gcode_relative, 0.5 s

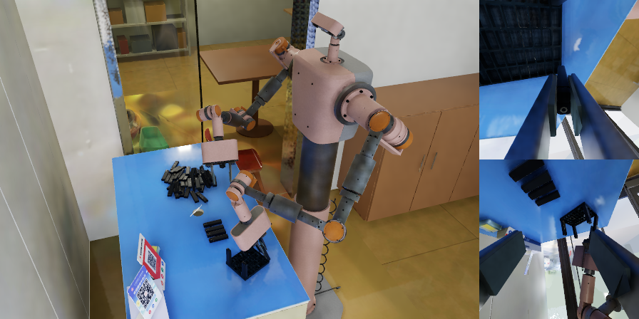R 473 59 196, 15 69 -71, -93 35 14, 60. L 416 346 77, -35 5 -93, -87 -38 31, 10. Camera 825 1243 1141, -28 -78 -56, -94 34 0

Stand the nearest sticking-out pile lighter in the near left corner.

T1 G91 G1 X0.0 Y0.0 Z0.0 A0.0 B0.0 C0.0 S59.7
T2 G91 G1 X7.1 Y-4.9 Z-3.7 A0.0 B0.0 C0.0 S0.0
